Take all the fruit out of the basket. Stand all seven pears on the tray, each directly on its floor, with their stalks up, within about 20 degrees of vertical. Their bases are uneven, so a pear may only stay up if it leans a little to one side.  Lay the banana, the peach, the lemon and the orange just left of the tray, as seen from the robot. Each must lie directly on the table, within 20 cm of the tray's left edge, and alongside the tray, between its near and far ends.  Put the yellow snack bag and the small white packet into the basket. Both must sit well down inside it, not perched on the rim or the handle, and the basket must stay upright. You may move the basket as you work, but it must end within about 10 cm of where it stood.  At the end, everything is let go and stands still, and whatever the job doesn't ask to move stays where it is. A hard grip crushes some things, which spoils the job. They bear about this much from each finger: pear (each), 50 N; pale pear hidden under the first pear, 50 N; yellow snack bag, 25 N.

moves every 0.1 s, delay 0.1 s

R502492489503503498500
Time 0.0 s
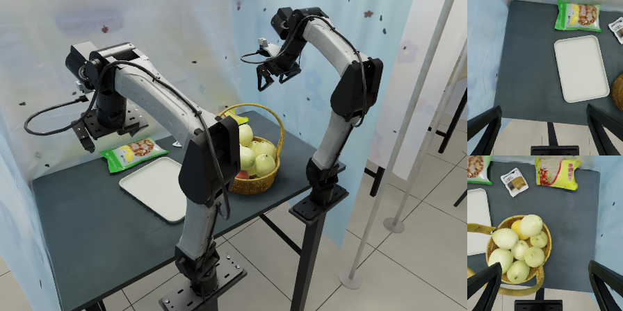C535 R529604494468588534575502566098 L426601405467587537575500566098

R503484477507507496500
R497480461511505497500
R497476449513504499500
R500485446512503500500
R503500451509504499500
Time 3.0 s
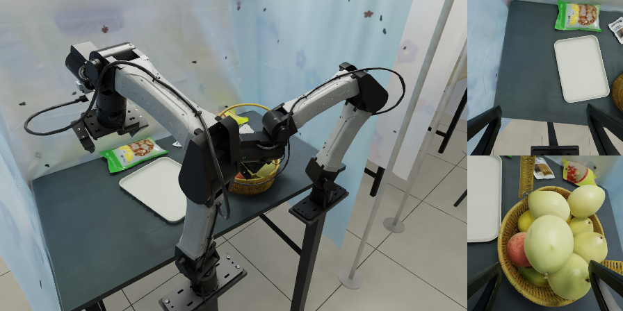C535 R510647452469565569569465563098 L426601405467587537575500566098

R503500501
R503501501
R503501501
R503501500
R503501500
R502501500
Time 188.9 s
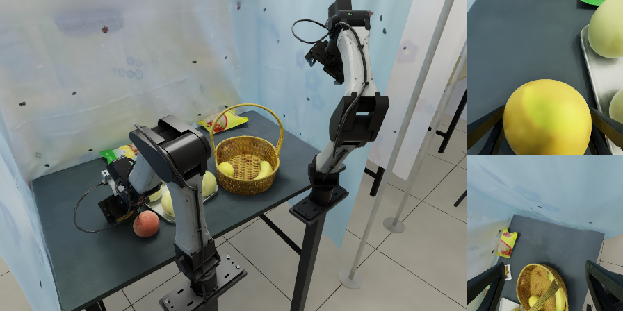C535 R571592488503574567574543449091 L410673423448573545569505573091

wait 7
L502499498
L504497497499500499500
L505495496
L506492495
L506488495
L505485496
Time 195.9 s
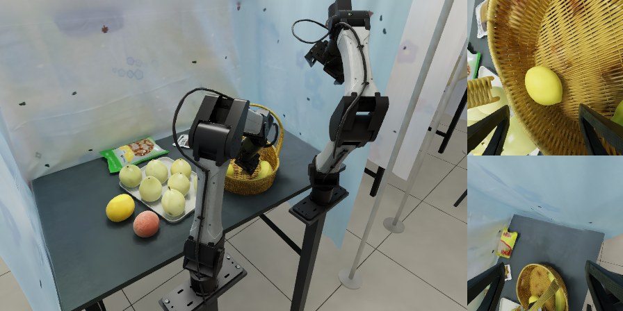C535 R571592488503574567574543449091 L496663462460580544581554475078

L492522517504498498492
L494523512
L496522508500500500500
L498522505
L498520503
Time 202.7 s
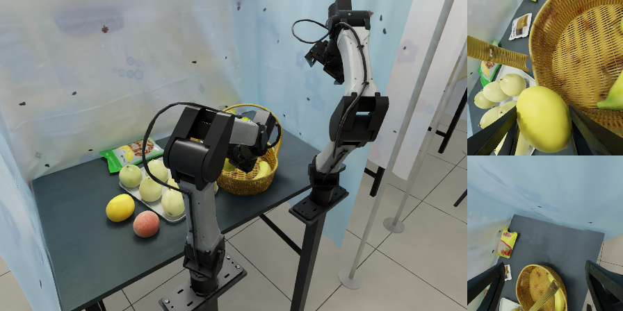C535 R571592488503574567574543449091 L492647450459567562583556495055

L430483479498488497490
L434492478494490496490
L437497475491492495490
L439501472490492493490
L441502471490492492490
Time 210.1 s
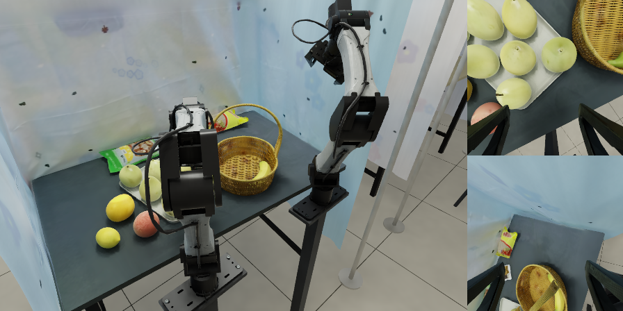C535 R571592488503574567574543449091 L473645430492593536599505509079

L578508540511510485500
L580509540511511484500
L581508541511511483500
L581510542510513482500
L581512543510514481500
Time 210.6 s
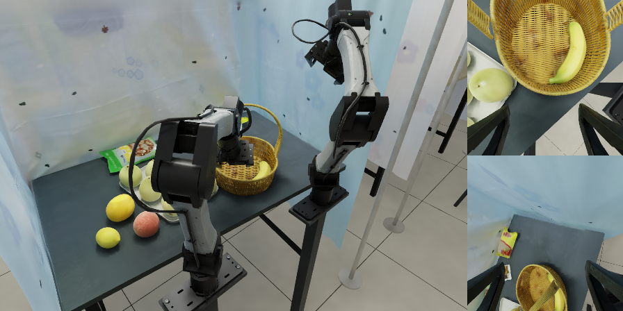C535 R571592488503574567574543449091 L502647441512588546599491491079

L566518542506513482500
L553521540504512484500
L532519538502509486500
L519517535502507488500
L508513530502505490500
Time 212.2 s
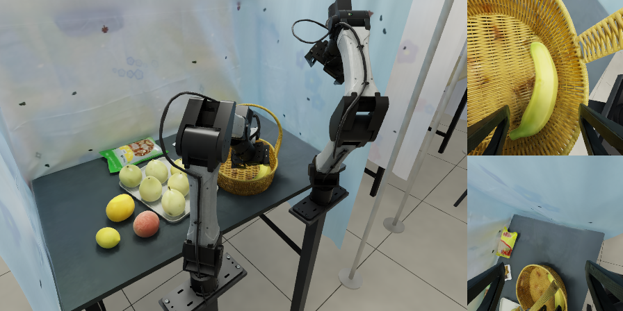C535 R571592488503574567574543449091 L518661460537583542593470478079

L503499503
L501498502
hold
hold
L499502499
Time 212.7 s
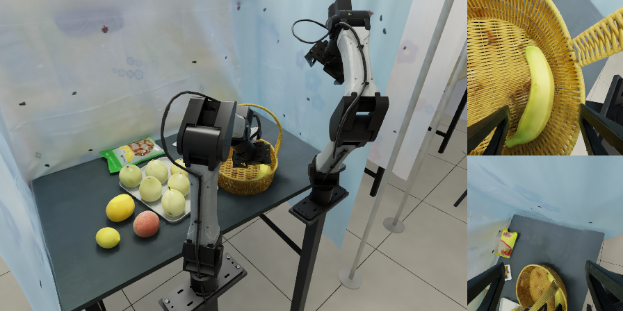C535 R571592488503574567574543449091 L520661461539582542592469475079

L499502499
L499502499
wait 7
L502504507502498498493
L505508514504496496493
L508517517503496497486
L511525516502497497486
L513527513500498498486
L513523512501498499487
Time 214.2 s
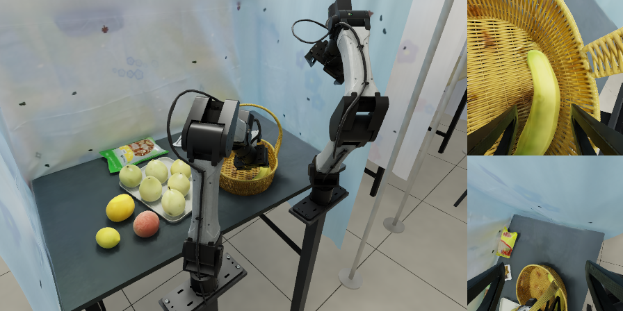C535 R571592488503574567574543449091 L521668465539581544592467478059

L513515510502499499492
L513508510
L509506509502499500500
L507506508
L505504505
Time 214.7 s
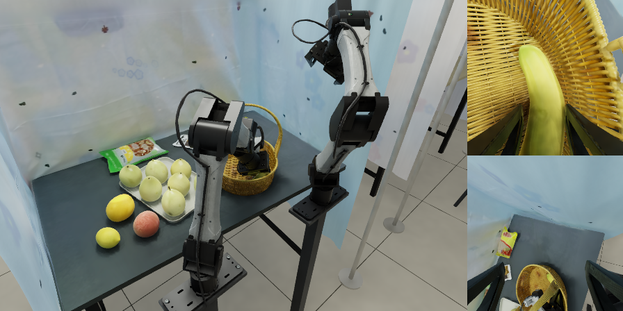C535 R571592488503574567574543449091 L524674468541580543591466477049

L504503503
L504500502
L504499502
L504499502
L504499502
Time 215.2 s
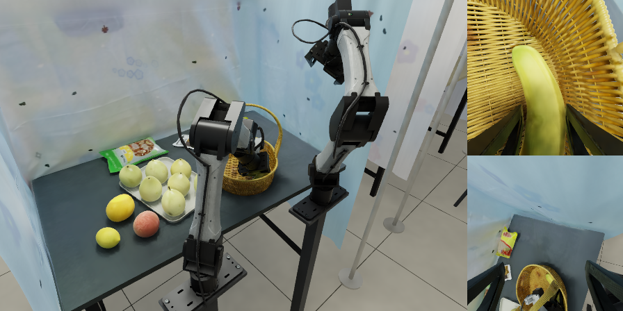C535 R571592488503574567574543449091 L524676468540581543591466478049

L503499502
L503500501
L502500500
hold
hold
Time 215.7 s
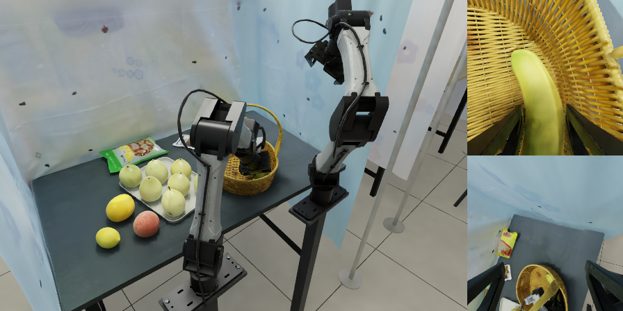C535 R571592488503574567574543449091 L525675469540580545592467478049

L501501499499500500493
L501501499499500500493
L500500500499500500486
L499500500500500500486
L499500500500500500486
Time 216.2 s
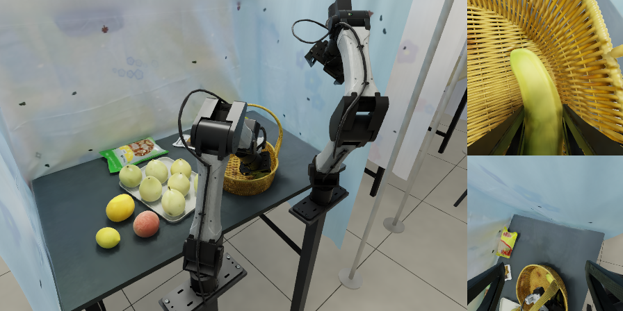C535 R571592488503574567574543449091 L526675469540580544592467478041

L499500499500500500487
L499500499500500500493
L499500499500500500493
L498497498499500500493
L498495497
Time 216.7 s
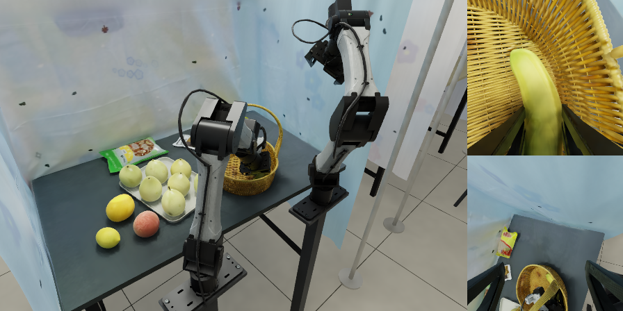C535 R571592488503574567574543449091 L526675469540580544592467478039

L496490496
L495485494
L494479493
L494473492
L494468494
L494465497502501499490
L495470499
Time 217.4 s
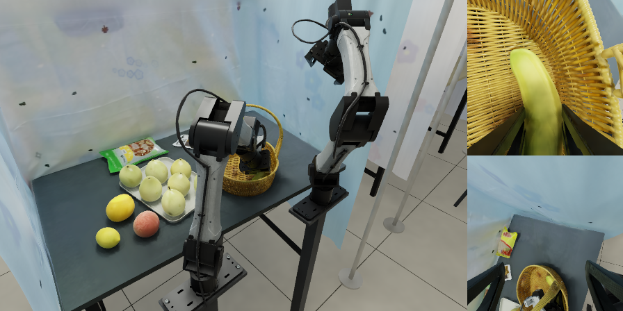C535 R571592488503574567574543449091 L525672467539582542592467479039

L495477499
L496482499
L497483499
L498482500503501499490
L498482500503501499490
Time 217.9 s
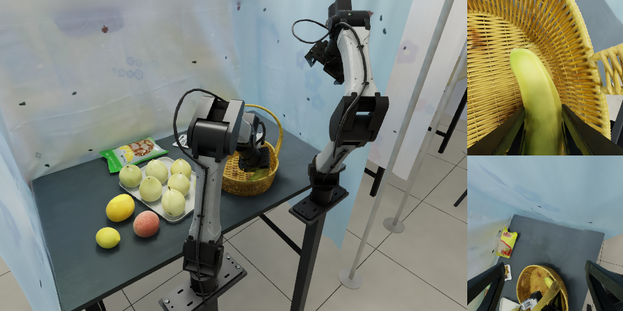C535 R571592488503574567574543449091 L524670467539582542592467480039

L499484501503501499490
L500489501
L501496500
hold
hold
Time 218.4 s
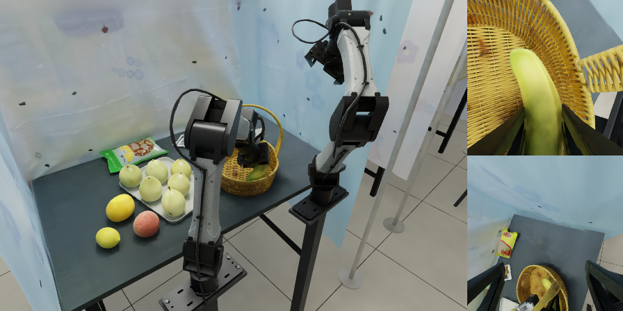C535 R571592488503574567574543449091 L524666467540580544592467478039

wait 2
L500496500
L500492500502500500490
L499489503505500500490
L497487506508501500490
L495490509510501500490
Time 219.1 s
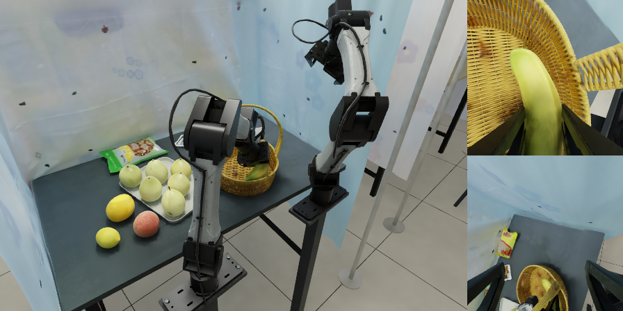C535 R571592488503574567574543449091 L524664467540580545592467477039

L493494512512501500490
L492495513516501501490
L492493515519501501490
L493489516523501501490
L492484518527501502490
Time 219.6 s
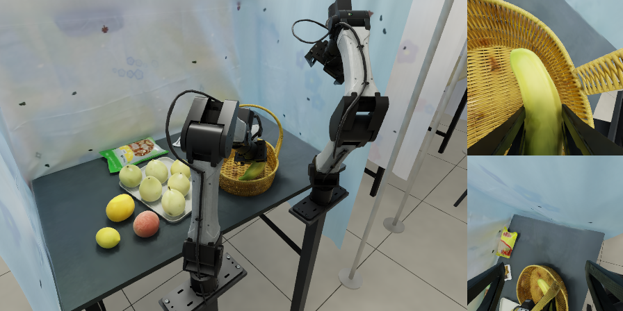C535 R571592488503574567574543449091 L521661469541573554591470471039

L492482514529500503490
L492479511531500504490
L494475503530499505490
L496471497529499506490
L496461489526499507490
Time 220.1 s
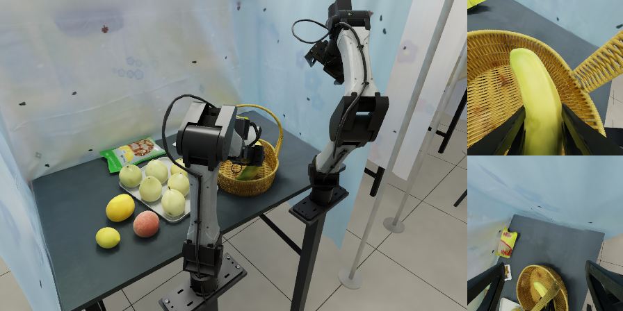C535 R571592488503574567574543449091 L519659469541558570591482462039

L496454483524499507490
L488450473519498506490
L478453465514497505490
L462465459506493503490
L451481455498491502490
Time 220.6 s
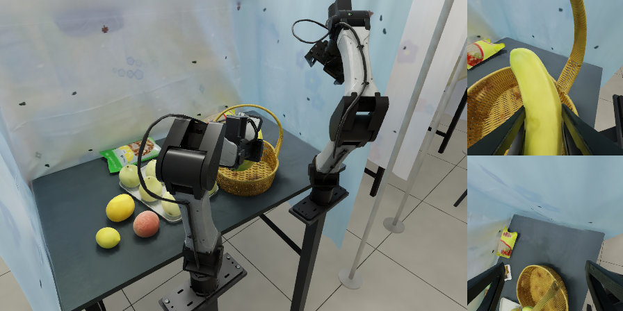C535 R571592488503574567574543449091 L516638459540540583591497458039

L439498458491488500490
L438509459487487498490
L436519466484486496490
L436523472483485494490
L433525479482484493490
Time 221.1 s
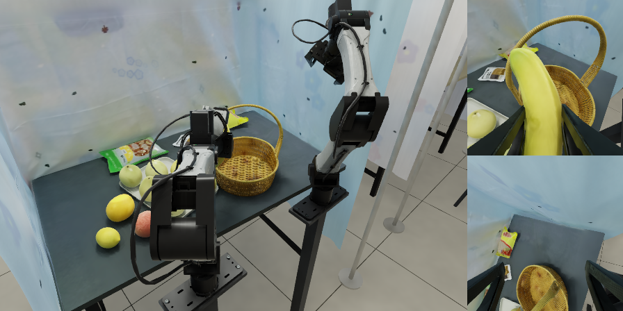C535 R571592488503574567574543449091 L488626445522539589597495478039

L433519484484483492490
L432510489487483492490
L431511494488483492490
L430517494488483491490
L430520493488483490490
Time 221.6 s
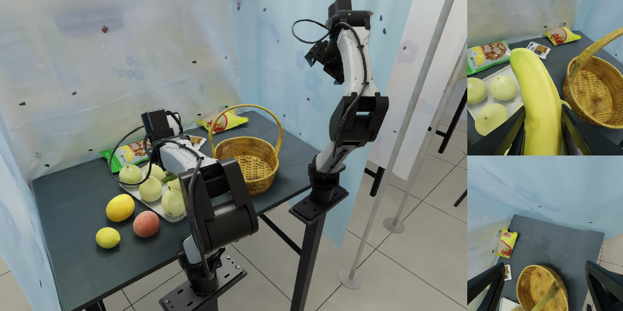C535 R571592488503574567574543449091 L455630439499553585598485511039

L430521491489483490490
L429521491491483491490
L429524490491483491490
L429527489492483490490
L429530487492482490490
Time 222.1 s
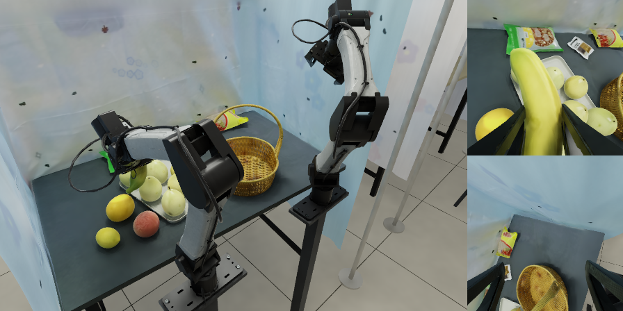C535 R571592488503574567574543449091 L424636434483564575589478540039

L429534485492481490490
L431540484492481490490
L431546483492480491490
L439554483492481491490
L445557485493482492490
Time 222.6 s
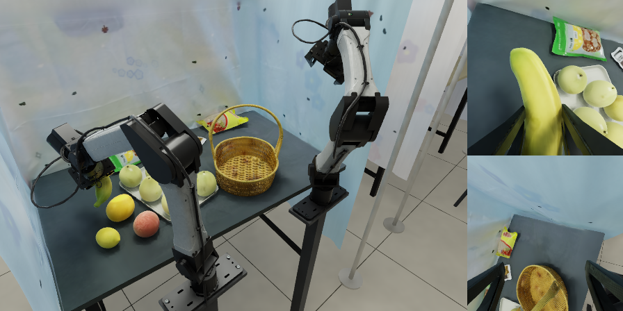C535 R571592488503574567574543449091 L396648428475573564575473561039

L460554491496487495490
L471550496498491498490
L483543499499494500490
L491541499499496500490
L496540497498496498490
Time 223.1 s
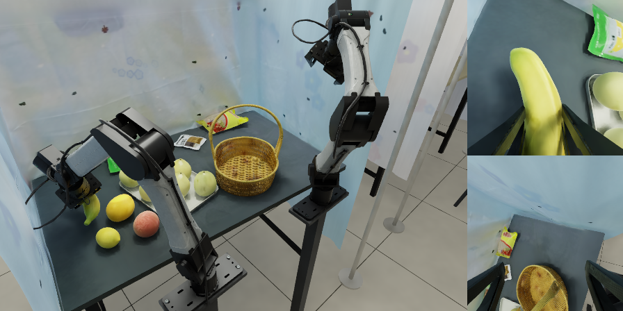C535 R571592488503574567574543449091 L385663426472577558566472569039

L500541496497496497490
L500537495497496496490
L502535495497496496490
L502530495497497496490
L502528495497497497490
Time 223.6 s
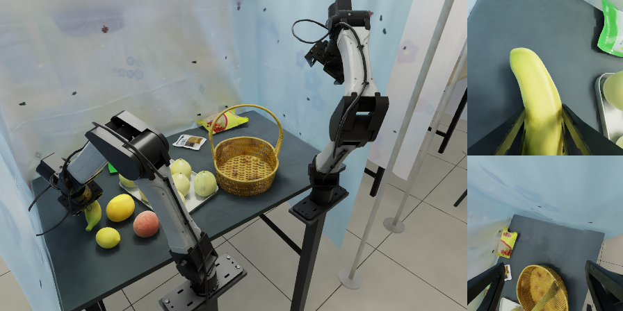C535 R571592488503574567574543449091 L385669426472577557566472570039

L502526495497497497490
L502525495497497497490
L503526495497497496490
L503526495497497496490
L503522495497497496490
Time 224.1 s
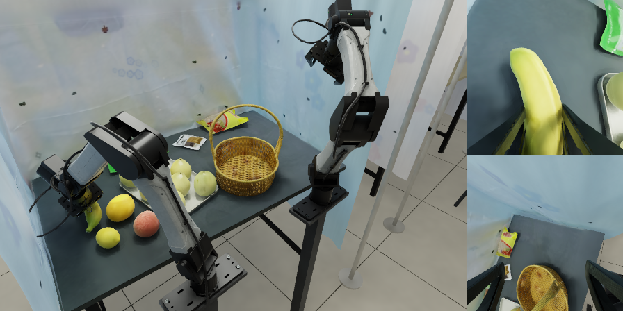C535 R571592488503574567574543449091 L385671425472577557565472570039

L502513497498498498490
L499502499
L498499501
L500499501
hold
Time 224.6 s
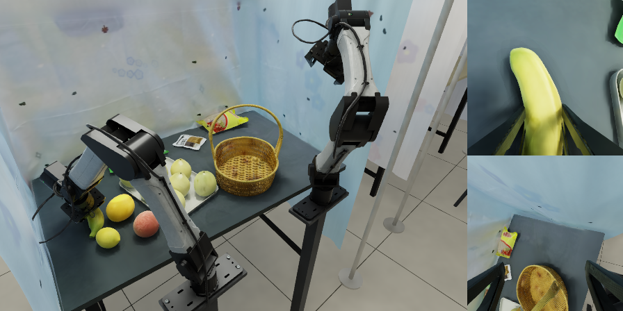C535 R571592488503574567574543449091 L385675424473579554563472572039

hold
hold
L501500500500500500526
L501500500500500500526
L501500500500500500517
hold
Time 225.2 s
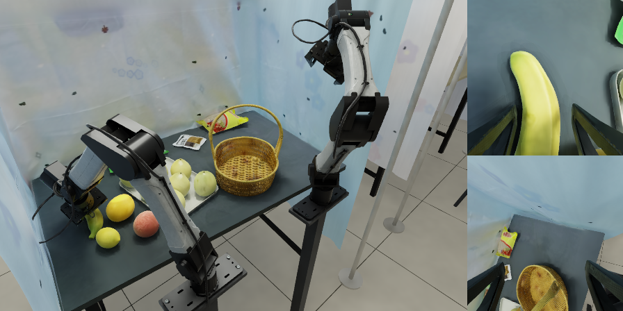C535 R571592488503574567574543449091 L385675424473579555563472572064

hold
hold
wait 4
R488503509501492499507 L503494496500500499500
R476506519501484497507 L507490492499501497500
R461514528500475495500 L509481487499501496500
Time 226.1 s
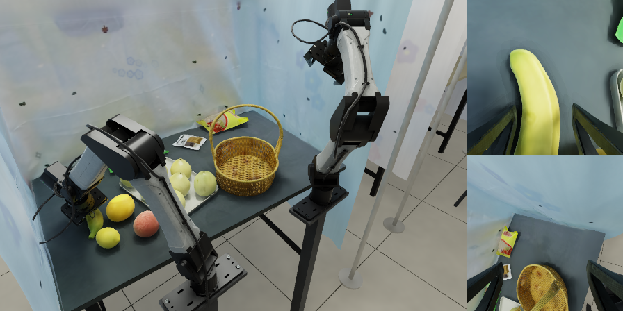C535 R569592489501574567576543451095 L385676424473580554563472573064

R452519536499469493500 L511471481498500496500
R445524539498467492500 L510451484499497499500
R441524539499466492500 L511436490500495501500
R437525537501465492500 L510424495502492503500
R436525535502465492500 L507418496504489504500
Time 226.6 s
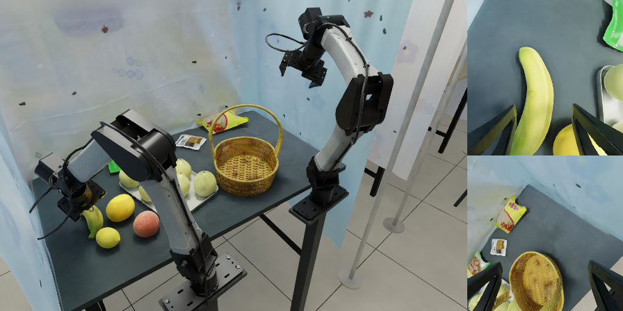C535 R549603501483581556593532481097 L388664419472580552559472576064

R433526533503464493500 L510417493505486504500
R431530532503464493500 L515419490505485503500
R430533530503464493500 L524424485504484501500
R429534527504464493500 L529426481504484500500
R429535526505464494500 L541436474503481497500
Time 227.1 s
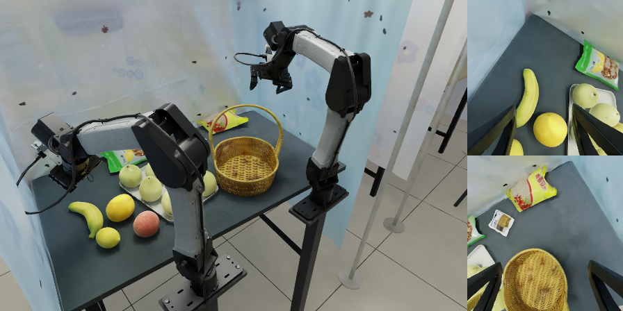C535 R523617512470586542595522522097 L391633416457573552548470582064

R429532525506465495500 L550445467503479493500
R428528525508465497500 L560464460501476488500
R427527524509465498500 L566479456500474484500
R428530522510465499500 L563496457498476483500
R429534520510465499500 L559507458496478483500
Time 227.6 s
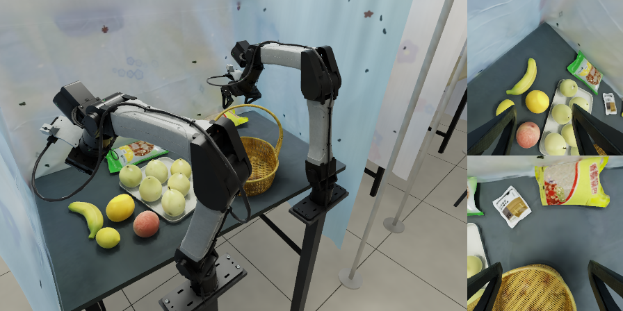C535 R497636519464589528580513559097 L410615405449574544525463590064

R431538517509465499500 L548515463495482484500
R431539516509466499500 L541519467494485485500
R438536513509469500500 L532515474495488489500
R445533510508472501500 L526511480496491492500
R457525507507477502500 L518506486497494495500
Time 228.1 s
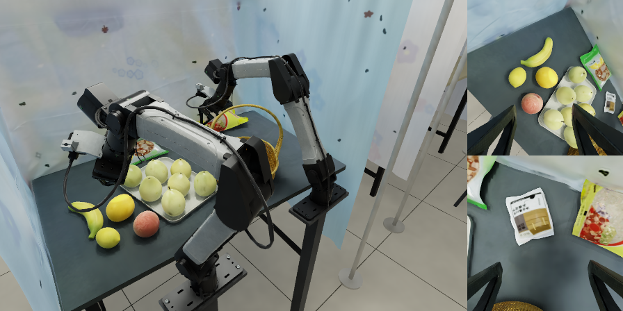C535 R473654525460589519552505585097 L425617395453582534502463593064

R463519506506481502500 L512504489497496496500
R471514504505485502500 L508503492497498497500
R475512503504487502500 L507503493497499498500
R480511501503490502500 L507502493497499499500
R482510501502491502500 L506502494497499499500
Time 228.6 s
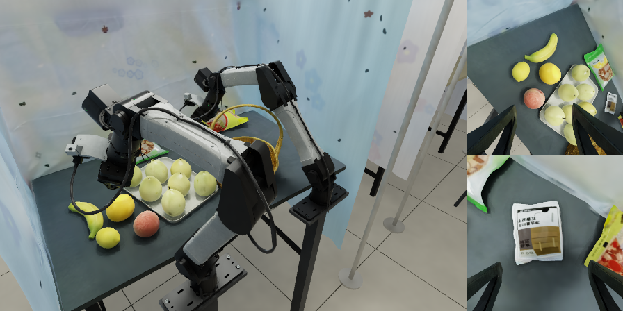C535 R463662526457589517536500593097 L427618394454583531497463593064

R486508501501493502500 L506501495
R488505501501495502500 L504501496
R491504500500496502500 L502500497
R492503500500496502500
R491503500500496502500
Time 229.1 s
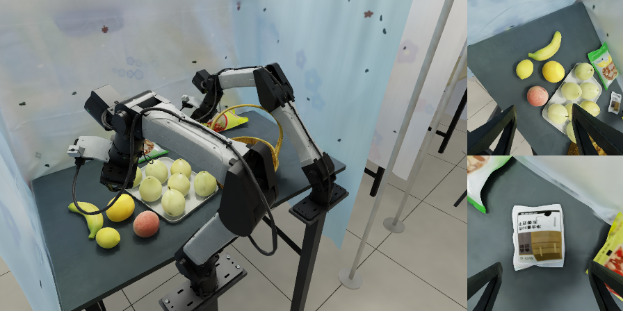C535 R461663527457589516533499594097 L429619392455584529496466594064

R491503500500496502500
R493503499500497502500
R496503498
R498501499
hold
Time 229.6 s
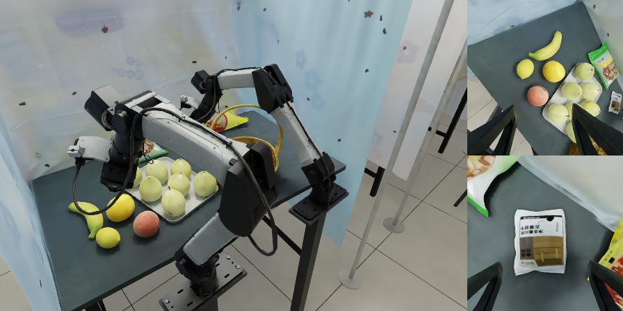C535 R459663527454588515530499595097 L429619392455584529496466594064

R501502499
R501502499
R502503499
R502503499
R502502499
R502503499
R502503499
R502503499
R502502499
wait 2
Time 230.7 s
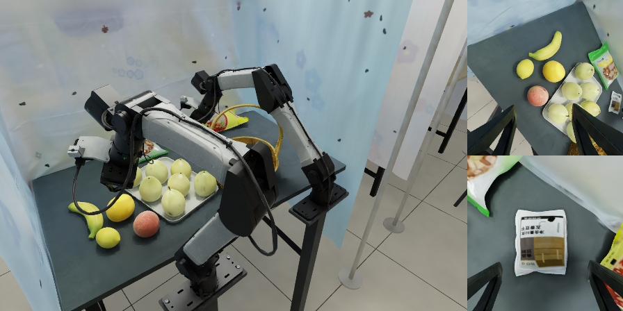C535 R459664527454588515530499595097 L429619392455584529496466594064

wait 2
R497504501
R493509501
R491514501
R489518501
R488516503
R488513505
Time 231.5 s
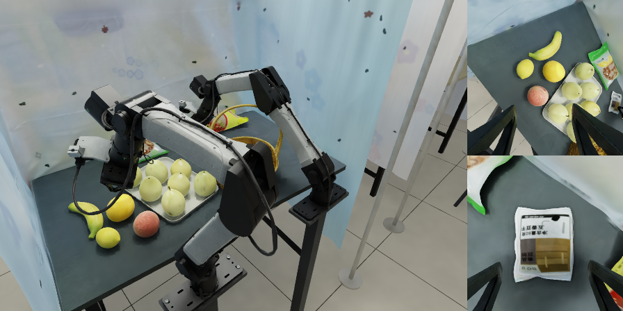C535 R457669526455588513529500596097 L429619392455584529496466594064

R488511506
R488509508502502502500
R500500500500500500500
R500500500
R502501499
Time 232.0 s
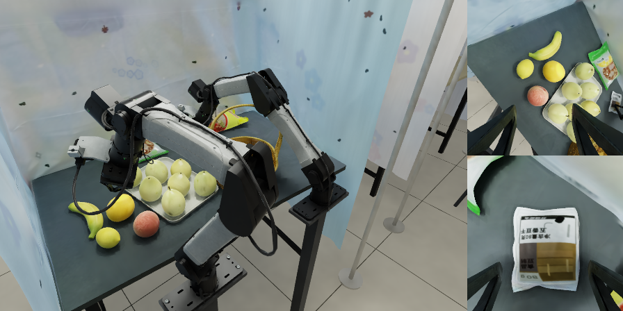C535 R456672526455588513528500596097 L429619392455584529496466594064

R502501499
R505497497
R508492496
R510486495
R510476497
R511467498500500501500
R513458497
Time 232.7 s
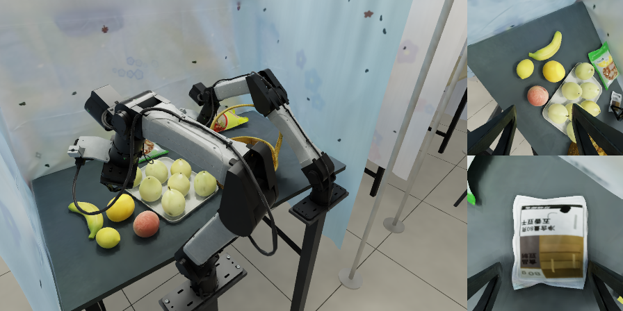C535 R458676524458590511528502596097 L429619392455584529496466594064

R515450495
R517445496
R517448498
R517454499502500502500
R514464500
